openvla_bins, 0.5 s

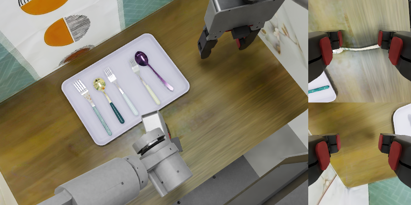R 224 -180 995, 0 24 97, -97 23 -6, 106. L 53 162 1002, 14 21 97, 25 94 -24, 106. Camera 1032, 0 -25 -97

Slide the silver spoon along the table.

128 128 128 128 128 128 255 109 136 127 126 118 130 255
